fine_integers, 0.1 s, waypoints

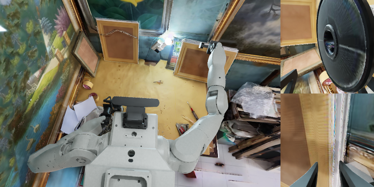R 897 -549 345, 72 -16 -68, 66 -15 73, 33. L 444 244 137, 92 0 -38, -38 -1 -92, 89. Camera -123 -29 1325, 49 3 -87, 7 -100 1
89675,-54930,34500,18918,15095,6669,3302,44366,24396,13697,-14980,14865,-10002,8901

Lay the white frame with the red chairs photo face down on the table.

90550,-54832,33176,18778,15211,6698,3400,44367,24395,13698,-14979,14865,-10002,8901
